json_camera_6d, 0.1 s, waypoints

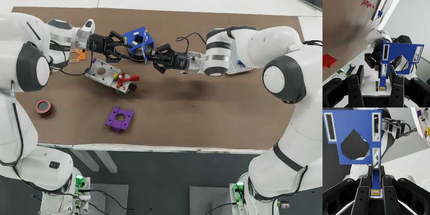R -56 -207 1022, -97 -7 -25, -21 79 57, 15. L -134 -235 1063, 97 24 11, 25 -81 -53, 48. Camera 1031, 2 -44 -90
{"right": {"position": [-0.056, -0.207, 1.022], "rotation": [-0.155, -0.608, 0.779, -0.210, 0.791, 0.575], "gripper": 0.015}, "left": {"position": [-0.134, -0.235, 1.063], "rotation": [0.041, -0.542, 0.839, 0.255, -0.806, -0.534], "gripper": 0.048}}

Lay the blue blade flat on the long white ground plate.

{"right": {"position": [-0.061, -0.197, 1.042], "rotation": [-0.148, -0.578, 0.802, -0.182, 0.813, 0.553], "gripper": 0.000}, "left": {"position": [-0.119, -0.233, 1.071], "rotation": [0.091, -0.542, 0.836, 0.206, -0.811, -0.548], "gripper": 0.047}}
